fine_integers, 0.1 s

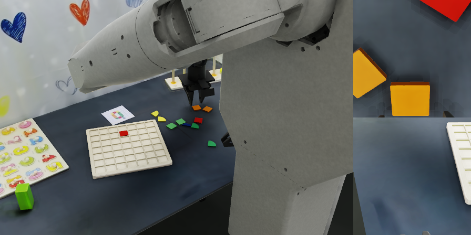R 190 -5 118, 38 86 -33, 91 -41 -1, 10. L 481 -159 30, 1 -1 -100, 36 93 0, 34. Camera -370 612 779, 63 -51 -58, -63 -78 0
19003,-476,11823,-18078,-11636,-12684,1015,48097,-15860,2980,5706,30812,-93,3400

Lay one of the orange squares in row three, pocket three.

19005,-497,11818,-18076,-11648,-12684,1042,47734,-16006,2331,5571,30821,-114,3490
